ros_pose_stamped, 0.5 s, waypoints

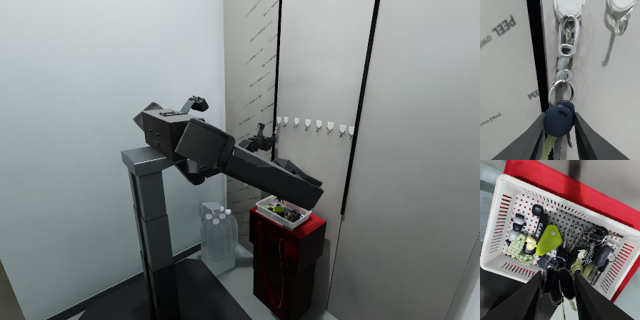R 599 -71 310, 17 8 -98, 44 -90 0, 34. L 713 130 520, 100 6 -2, 6 -100 -1, 31. Base. Camera -205 -789 878, 57 75 -34, 79 -61 0
right_pose: {position: {x: 0.5994, y: -0.0714, z: 0.3101}, orientation: {x: -0.970, y: -0.222, z: -0.091, w: 0.022}}
right_gripper: {position: 0.0344}
left_pose: {position: {x: 0.7133, y: 0.1301, z: 0.5200}, orientation: {x: -0.714, y: -0.017, z: -0.699, w: 0.022}}
left_gripper: {position: 0.0310}
base: {forward: 0.0000, left: 0.0000, turn_left: 0.000}

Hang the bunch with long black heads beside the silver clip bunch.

right_pose: {position: {x: 0.6165, y: -0.0555, z: 0.3662}, orientation: {x: -0.963, y: -0.187, z: -0.194, w: 0.020}}
right_gripper: {position: 0.0002}
left_pose: {position: {x: 0.7147, y: 0.1302, z: 0.5171}, orientation: {x: -0.711, y: -0.016, z: -0.703, w: 0.023}}
left_gripper: {position: 0.0000}
